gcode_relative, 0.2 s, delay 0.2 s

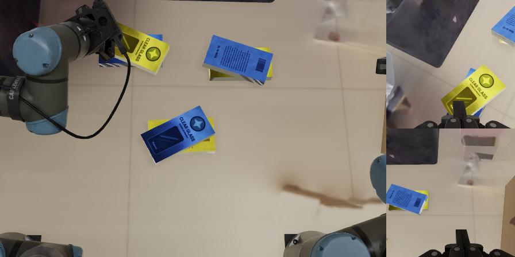R 373 -440 429, 50 2 -87, 2 -100 -2, 0. L 515 129 275, 56 -32 -77, -79 -49 -37, 0. Camera 1 -1 1236, 28 -6 -96, -1 -100 6

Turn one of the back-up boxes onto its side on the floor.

T1 G91 G1 X0.0 Y0.0 Z0.0 A0.0 B0.0 C0.0 S0.3
T2 G91 G1 X19.4 Y-56.4 Z-46.0 A4.8 B-4.6 C-9.4 S0.0
